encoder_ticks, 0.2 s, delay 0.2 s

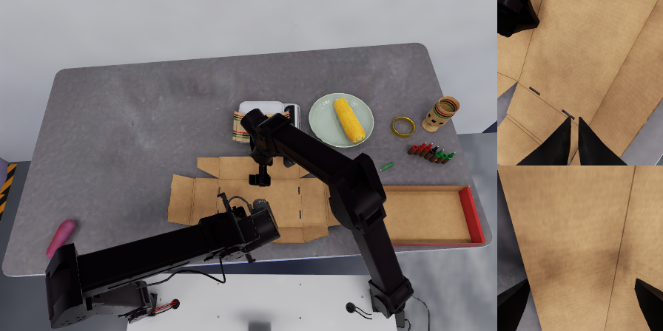R joints 36 132 107 -54 -10 129, 373 8 26, 1 25 -97, -100 4 0, 85. L joints -68 90 67 -57 -28 4, 189 52 118, 46 3 -89, -83 -34 -44, 6. Camera 0 -14 878, 41 4 -91, -2 -100 -5
2463,3553,3262,1430,1931,3519,85,1271,3077,2808,1404,1729,2089,6

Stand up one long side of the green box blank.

2464,3561,3247,1455,1929,3514,69,1394,3065,2826,1400,1787,1997,0
